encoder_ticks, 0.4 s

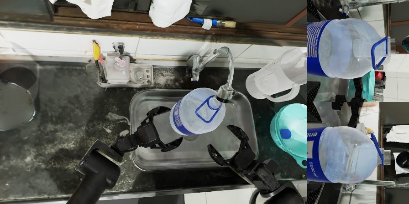R joints 23 -47 21 -96 -31 -31 14, 377 -198 91, 77 62 -13, 63 -78 1, 105. L joints -10 28 -38 -92 18 -1 -35, 418 -47 87, 34 -92 -22, -94 -35 -1, 105. Camera 297 203 865, 25 -20 -95, -5 -98 19
2314,1508,2284,954,1695,1698,2207,105,1935,2369,1616,1006,2250,2033,1655,105

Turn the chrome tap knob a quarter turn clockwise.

2314,1509,2283,954,1696,1699,2207,105,1936,2370,1621,1005,2252,2031,1658,105
